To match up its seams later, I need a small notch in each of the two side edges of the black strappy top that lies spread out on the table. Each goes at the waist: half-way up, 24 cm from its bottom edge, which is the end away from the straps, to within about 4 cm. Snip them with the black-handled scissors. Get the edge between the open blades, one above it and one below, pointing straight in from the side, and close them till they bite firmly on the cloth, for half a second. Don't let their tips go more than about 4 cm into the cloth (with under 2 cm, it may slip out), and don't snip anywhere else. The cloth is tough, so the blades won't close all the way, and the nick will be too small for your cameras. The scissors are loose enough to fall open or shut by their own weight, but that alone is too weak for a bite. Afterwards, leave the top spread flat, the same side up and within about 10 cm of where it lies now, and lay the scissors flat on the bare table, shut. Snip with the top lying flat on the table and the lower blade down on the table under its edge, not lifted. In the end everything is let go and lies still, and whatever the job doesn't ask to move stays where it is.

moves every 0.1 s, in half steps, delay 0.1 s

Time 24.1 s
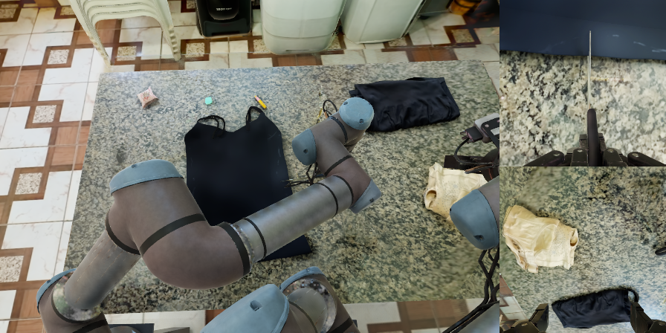C566 R622664324520588543403512521086 L559735353499600500483500598013

L506518501498500512490
L506516499499500508490
L504512499
L504512499
L504512499
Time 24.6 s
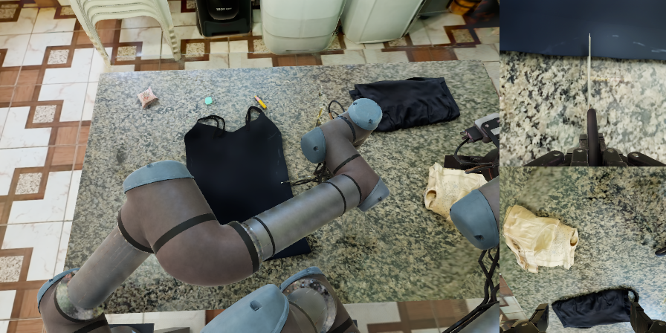C566 R622664324520588543403512521086 L560737353493600499482500598013

L502512500
L502512498
L500510498
L500510498
L500510498
L499510496
L499510496
L499510496
L499510496
L497510496
L497510496
L497510496
L497510496
L497510496
L497510496
L497510496
L496498497499500496490
L494486497501500490490
L506482497500500488490
L516476502502500488490
